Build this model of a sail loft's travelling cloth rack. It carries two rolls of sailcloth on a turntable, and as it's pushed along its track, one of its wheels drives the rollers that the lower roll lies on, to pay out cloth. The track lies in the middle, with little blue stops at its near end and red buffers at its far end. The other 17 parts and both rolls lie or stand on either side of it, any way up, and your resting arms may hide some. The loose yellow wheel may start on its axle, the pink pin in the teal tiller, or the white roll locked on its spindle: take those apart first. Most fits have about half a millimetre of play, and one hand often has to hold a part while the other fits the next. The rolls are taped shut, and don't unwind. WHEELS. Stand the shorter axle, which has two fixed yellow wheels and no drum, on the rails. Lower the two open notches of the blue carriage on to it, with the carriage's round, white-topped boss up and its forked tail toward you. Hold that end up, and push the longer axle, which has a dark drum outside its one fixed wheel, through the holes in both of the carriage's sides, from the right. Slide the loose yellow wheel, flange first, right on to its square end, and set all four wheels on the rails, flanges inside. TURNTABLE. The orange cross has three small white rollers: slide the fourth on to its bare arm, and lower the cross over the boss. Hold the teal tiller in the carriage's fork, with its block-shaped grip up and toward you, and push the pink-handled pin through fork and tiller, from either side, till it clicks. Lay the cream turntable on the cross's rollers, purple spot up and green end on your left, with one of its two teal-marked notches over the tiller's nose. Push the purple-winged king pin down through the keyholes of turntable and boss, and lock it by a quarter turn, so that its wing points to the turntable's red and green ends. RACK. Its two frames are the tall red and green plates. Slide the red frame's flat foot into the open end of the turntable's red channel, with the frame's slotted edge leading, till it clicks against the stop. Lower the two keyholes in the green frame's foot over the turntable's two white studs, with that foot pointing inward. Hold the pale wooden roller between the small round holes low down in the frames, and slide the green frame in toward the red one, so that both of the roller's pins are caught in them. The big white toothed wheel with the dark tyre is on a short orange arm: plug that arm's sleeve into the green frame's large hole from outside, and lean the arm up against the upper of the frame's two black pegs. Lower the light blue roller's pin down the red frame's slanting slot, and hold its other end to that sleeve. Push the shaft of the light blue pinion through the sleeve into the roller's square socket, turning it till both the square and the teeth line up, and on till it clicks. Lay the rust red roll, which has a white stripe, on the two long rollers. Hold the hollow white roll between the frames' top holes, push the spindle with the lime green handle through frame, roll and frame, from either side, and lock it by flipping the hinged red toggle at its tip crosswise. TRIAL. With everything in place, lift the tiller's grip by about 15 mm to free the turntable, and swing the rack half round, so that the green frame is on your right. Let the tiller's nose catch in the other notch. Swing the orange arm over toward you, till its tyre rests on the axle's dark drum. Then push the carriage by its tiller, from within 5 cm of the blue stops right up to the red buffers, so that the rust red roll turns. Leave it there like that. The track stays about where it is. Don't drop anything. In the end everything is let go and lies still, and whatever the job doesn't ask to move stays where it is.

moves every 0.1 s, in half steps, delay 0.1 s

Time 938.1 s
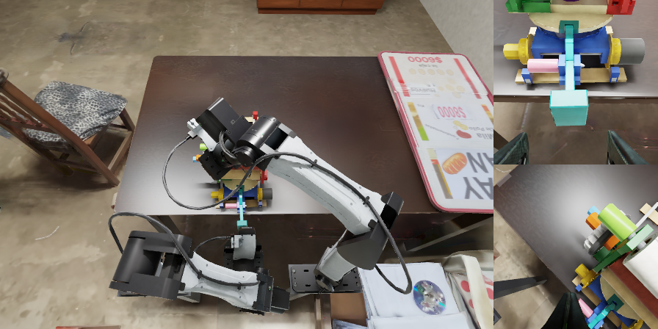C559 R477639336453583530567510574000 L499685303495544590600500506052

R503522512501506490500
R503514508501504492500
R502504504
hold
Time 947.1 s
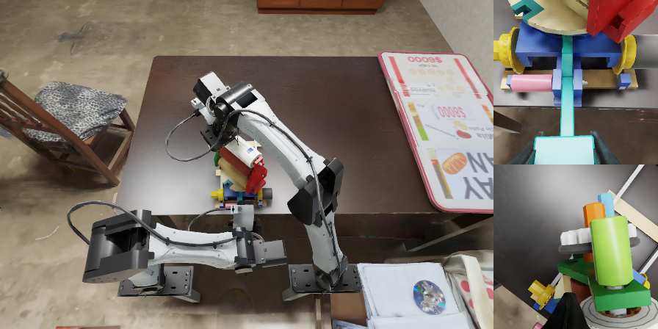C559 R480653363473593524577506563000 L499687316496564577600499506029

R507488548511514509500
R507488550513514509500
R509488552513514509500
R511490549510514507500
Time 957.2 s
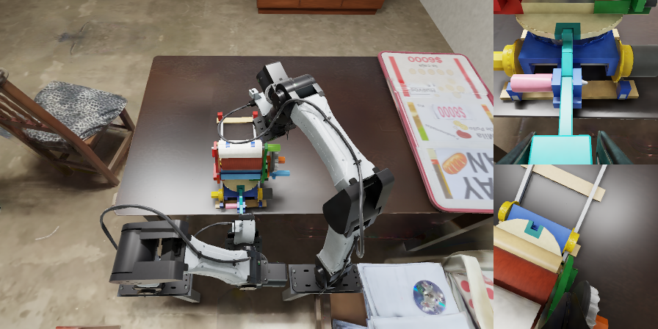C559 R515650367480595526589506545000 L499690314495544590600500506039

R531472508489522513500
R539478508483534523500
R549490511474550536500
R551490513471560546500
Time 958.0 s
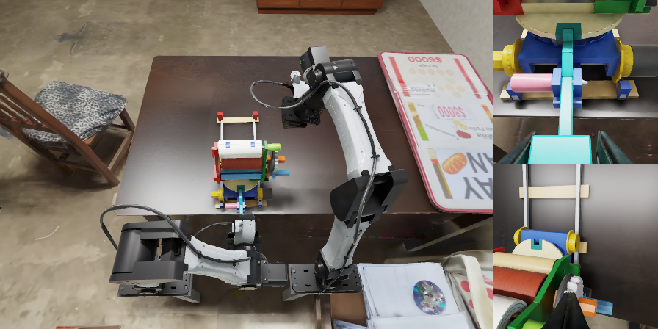C559 R531644371460589523591542498000 L499690314495544590600500506039

R534484504460568567500
R526496496452564567500
R507524482440556562500
R494538472434552560500
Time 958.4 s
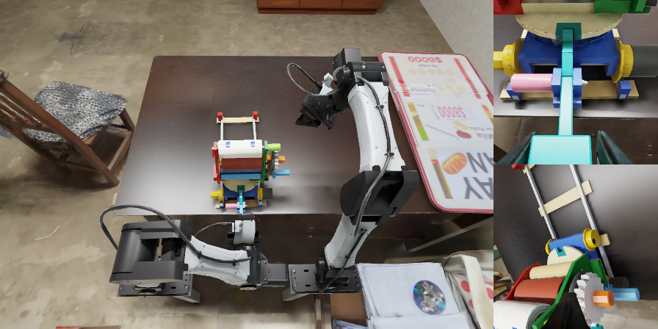C559 R538644372443579523569561461000 L499690314495544590600500506039

R488550467428550559500
R488554465423550557500
R490544469425550553500
R490538473425550553500
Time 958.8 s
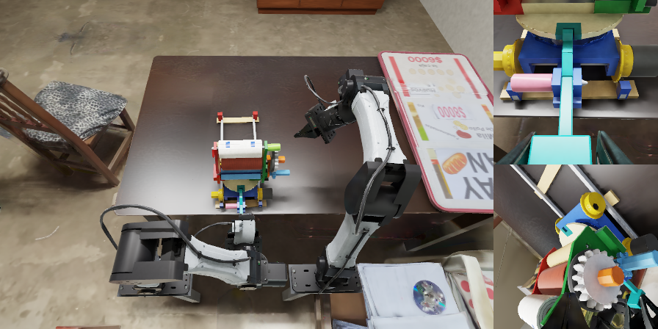C559 R537654365428569511541554426000 L499690314495544590600500506039

R492534474423550551500
R492532476423550551500
R495528480425548549500
R497526482425546547500
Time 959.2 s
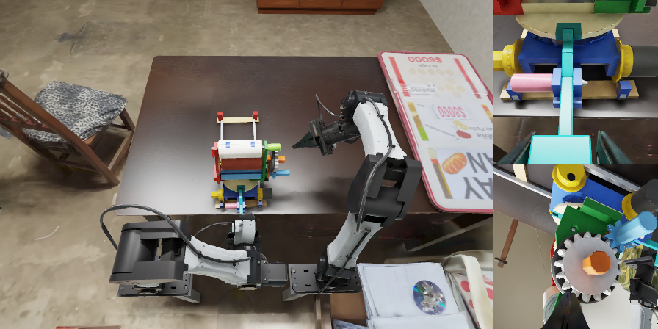C559 R536660359417555507512530405000 L499690314495544590600500506039

R497520486429542545500
R499518488431540543500
R499516488433540542500
R501514488432538540500
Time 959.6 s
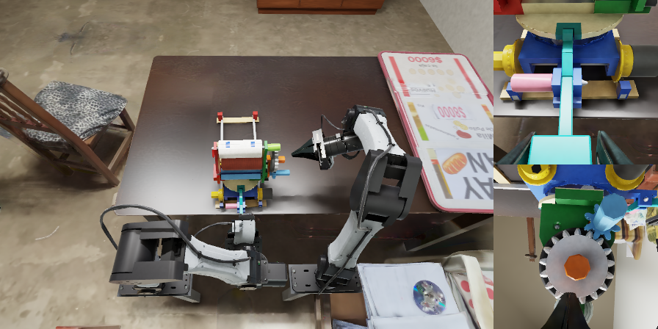C559 R536664355410542508492501400000 L499690314495544590600500506039

R504510494442532536500
R504504500454526529500
R502500502465520522500
R502498502473514516500
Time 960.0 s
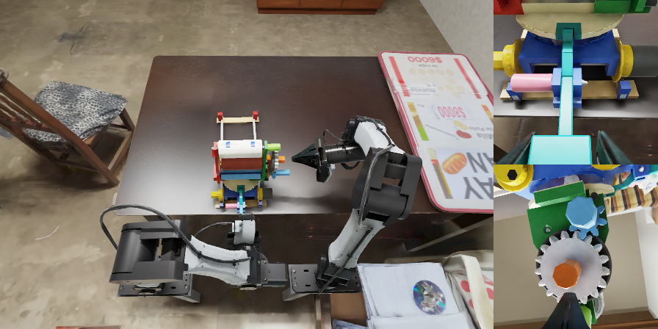C559 R536665354406533511482481403000 L499690314495544590600500506039

R502498504479512513500
R504498504483510511500
R504498504483508509500
R504500502485508509500
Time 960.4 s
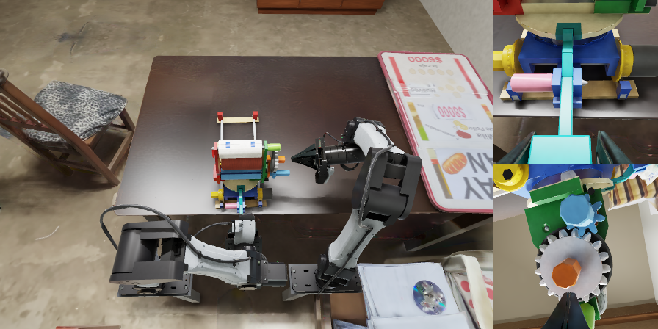C559 R536665354406532512480478404000 L499690314495544590600500506039

R504500502485506509500
R502500500488504507500
R500500498490502505500
R498496494492500503500
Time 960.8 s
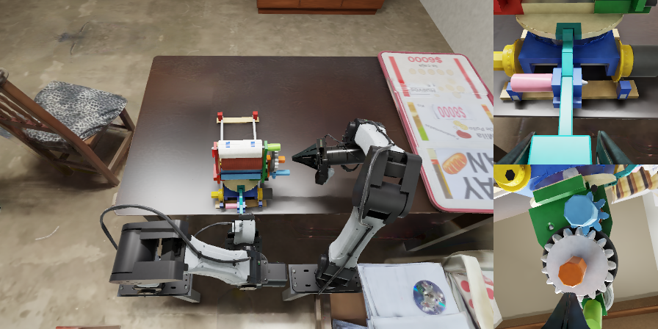C559 R537666355405529513479474406000 L499690314495544590600500506039

R498496494
R500498496
hold
hold
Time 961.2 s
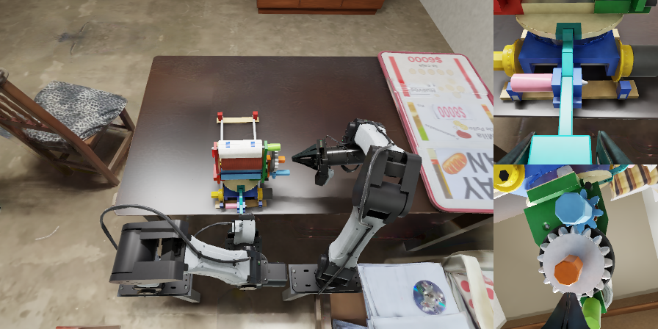C559 R536665354405529513479470407000 L499690314495544590600500506039

hold
hold
hold
R500500502504500498538
R500500502504500498538
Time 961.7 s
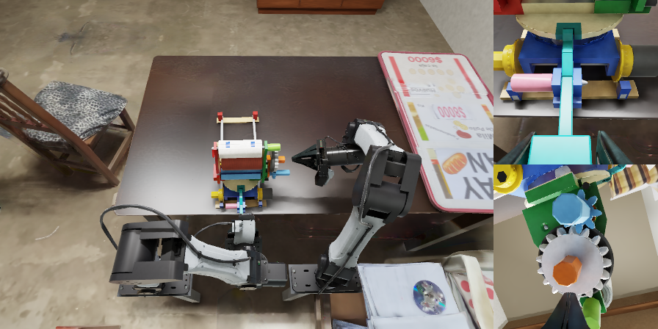C559 R536665354405529512479470407013 L499690314495544590600500506039

R500500502504500498525
hold
hold
hold
R488502505 L498500500
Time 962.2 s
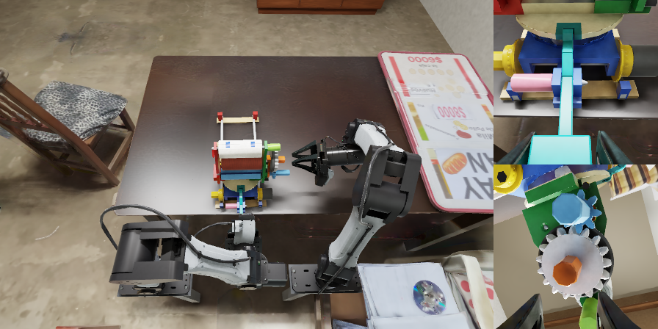C559 R536665354405529512479470407037 L499690314495544590600500506039

R476506506
R466508506
R462506502504498500500
R468498504508498501500
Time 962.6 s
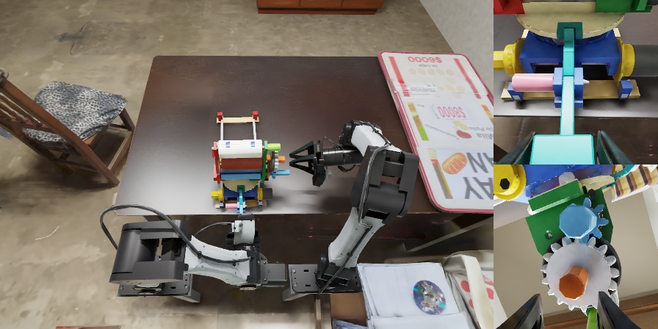C559 R533668355405530512479469407037 L499691314494544590600500506039

R474494506508500501500
R476494504508502501500
R476492502506500502500
R478490501506500504500
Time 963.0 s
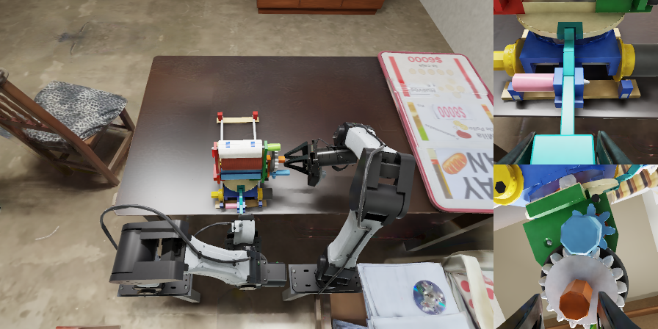C559 R530669355406531512478469407037 L499691314494544590600500506039

R480490503506500504500
R478492501506500504500
R480490499508500503500
R484488499508500503500
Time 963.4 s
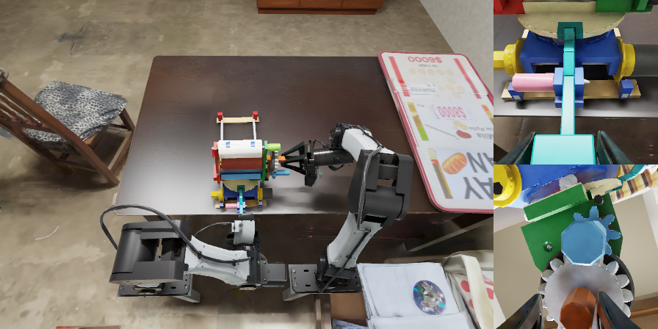C559 R528670356406531512478469408037 L499691314494544590600500506039

R490486501508500503500
R492486501508500503500
R492486499508500503500
R492486497508498503500
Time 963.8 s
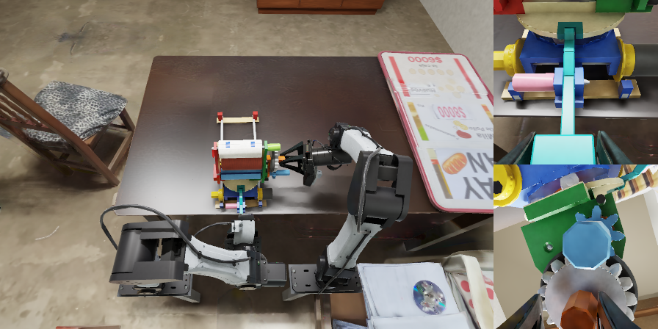C559 R528670356406531513478469407037 L499691314494544590600500506039

R492486497506498504500
R494490498
R498496498
hold
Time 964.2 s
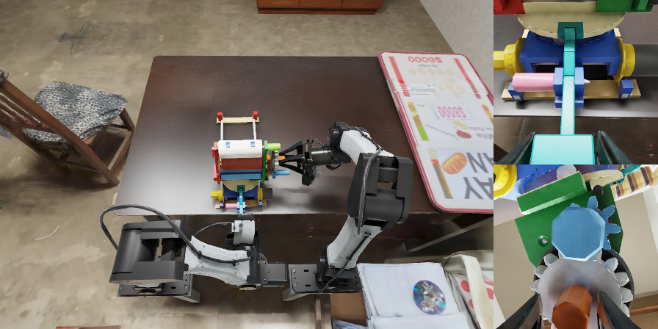C559 R527668356405529513479471407037 L499691314494544590600500506039

hold
hold
R500500500502500500489 L500498500500500498461
R500500500502500498489 L500500500500500498461
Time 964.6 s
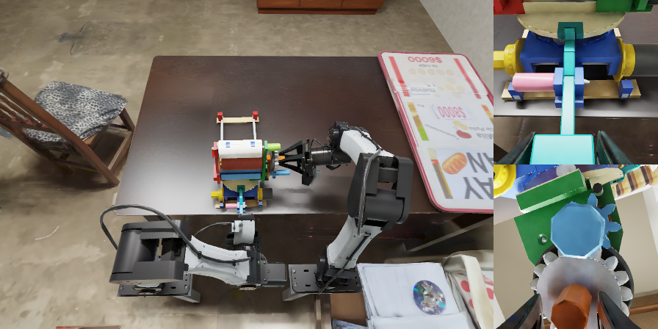C559 R526668356405529513479471407033 L499691314494544590600500506029

R500500500502500498494 L500500500500500498472
L500500500500500500472
L500500500500500500472
hold
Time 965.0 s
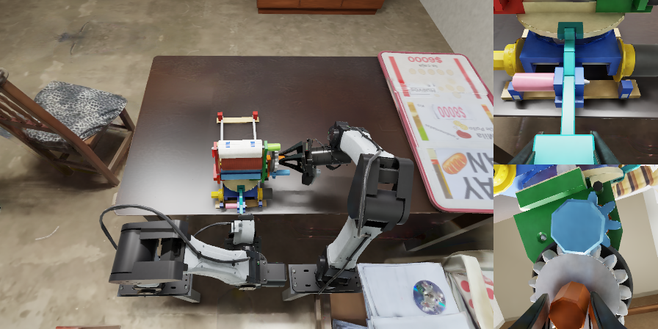C559 R526668356405529513479472406027 L499691314495544590600500506029

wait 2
R502500494
R503498490
R505496482514496497500
R504496476526494496500
R504496472540488495500
R504498470548486495500
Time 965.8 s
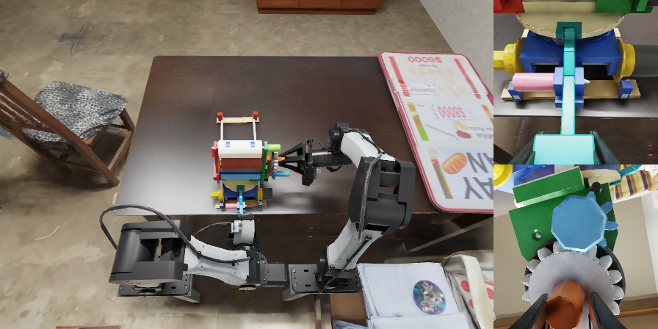C559 R526667353405528513481483403027 L499691314495544590600500506029

R506500472554484495500
R506504468556484494500
R506504468556482494500
R506506468556482494500
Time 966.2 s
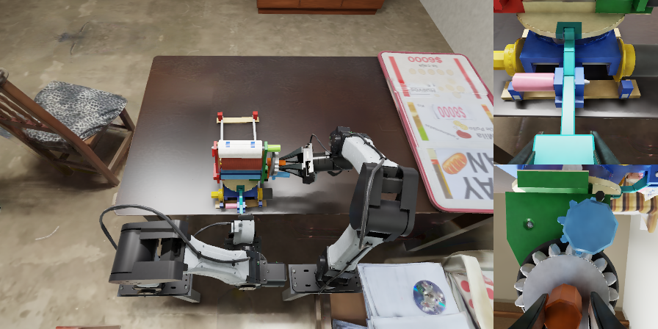C559 R526667349405527513490513401027 L499691314495544590600500506029

R506510468556482494500
R506510466556484494500
R506512468556484494500
R506512472558484494500
